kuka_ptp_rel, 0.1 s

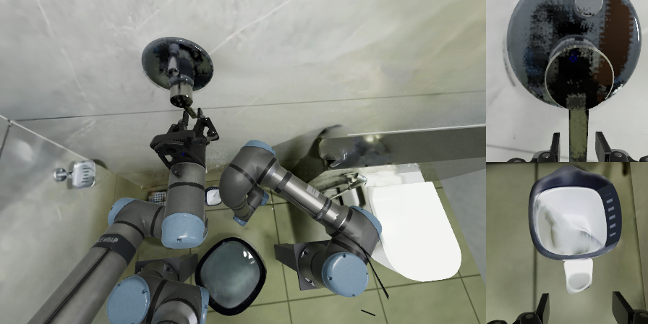R joints -42 -181 -102 26 102 -41, 393 17 179, 1 31 -95, 100 -1 0, 62. L joints -107 -76 -140 24 105 -16, 448 92 1021, 98 -4 -21, 0 -98 21, 37. Camera 142 11 1489, 33 -8 -94, -10 -99 5

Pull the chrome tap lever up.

R: GRIP(61.1)
L: PTP_REL {A1 0.00, A2 0.10, A3 -0.03, A4 -0.09, A5 0.00, A6 0.03}
L: GRIP(36.5)
